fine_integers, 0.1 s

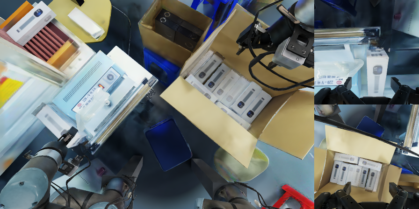R 543 -183 368, 0 0 -100, 44 90 0, 88. L 270 463 168, 28 33 -90, -77 64 0, 88. Camera 343 73 780, 14 3 -99, 5 -100 -2
54286,-18329,36817,7112,30586,-28,8760,26992,46289,16751,-11557,24618,2636,8760

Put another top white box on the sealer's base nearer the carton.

54278,-18318,36817,7120,30586,-28,8760,26045,40976,23185,-10972,24807,2616,8758
